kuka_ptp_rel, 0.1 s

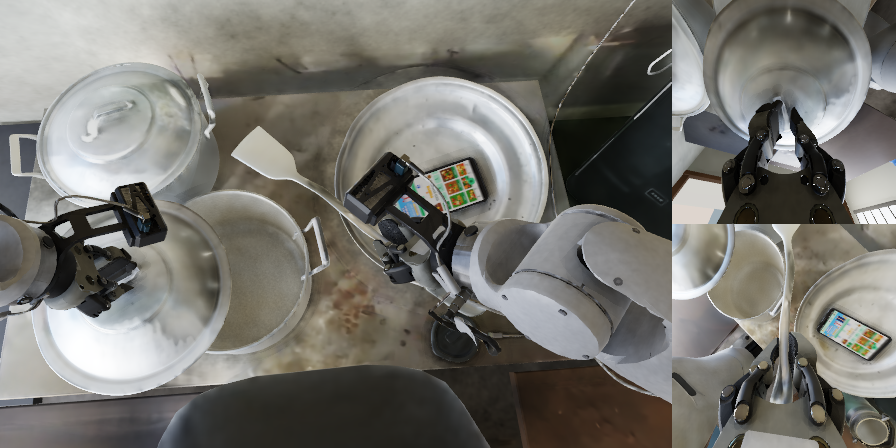R joints -93 42 132 -127 53 9 45, 340 -85 309, 38 49 -78, 71 -70 -9, 12. L joints 95 30 -126 -117 -36 -23 -82, 318 252 276, 9 -15 -99, -89 -46 -1, 10. Camera 190 -16 837, 32 -2 -95, -7 -100 0

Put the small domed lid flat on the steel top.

R: PTP_REL {A1 0.84, A2 2.62, A3 3.22, A4 -1.32, A5 3.83, A6 1.85, A7 0.32}
R: GRIP(0.0)
L: PTP_REL {A1 -4.34, A2 -2.29, A3 5.17, A4 1.70, A5 0.62, A6 -3.63, A7 -2.49}
L: GRIP(0.0)
